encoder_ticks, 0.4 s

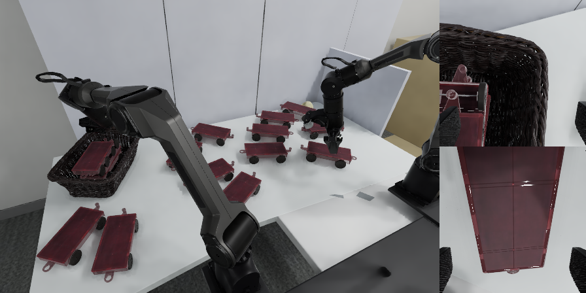R joints 28 101 -59 -12 66 -8, 245 -219 88, -13 -25 -96, 68 -73 10, 95. L joints 29 129 -113 -36 61 61, 522 465 163, 54 -28 -80, -33 -94 11, 95. Camera -229 435 569, 74 -33 -58, -41 -91 0
2372,3198,1375,1912,2800,1958,95,2373,3511,764,1638,2738,2747,95

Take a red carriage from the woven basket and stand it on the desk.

2373,3198,1375,1912,2800,1957,94,2409,3568,666,1656,2762,2781,94
